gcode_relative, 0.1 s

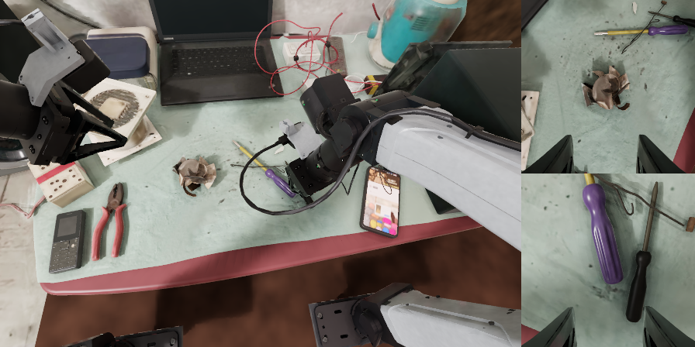R 268 -138 90, 15 14 -98, 42 -91 -6, 44. L 309 172 248, 31 -54 -78, -84 -55 5, 41. Camera 73 5 533, 45 -12 -89, -14 -99 6

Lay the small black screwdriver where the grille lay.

T1 G91 G1 X-1.4 Y-2.1 Z-4.5 A-0.3 B0.6 C-0.8 S43.2
T2 G91 G1 X-3.7 Y-3.5 Z0.9 A0.5 B-0.3 C-0.7 S40.4
